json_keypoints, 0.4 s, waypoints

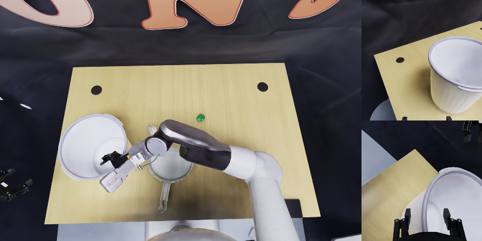R 282 239 265, -22 75 -62, 71 56 43, 59. L 261 531 285, 71 -42 -57, -50 -86 1, 69. Camera 187 4 982, 35 -1 -94, -3 -100 0
{"right": {"points": [308.5, 149.1, 339.2, 254.0, 217.4, 248.0, 309.9, 261.6, 281.7]}, "left": {"points": [176.2, 580.6, 353.6, 238.3, 492.1, 285.0, 283.3, 569.3, 284.4]}}

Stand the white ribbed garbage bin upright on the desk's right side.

{"right": {"points": [306.4, 165.2, 325.6, 252.0, 233.7, 234.5, 307.2, 277.6, 268.1]}}
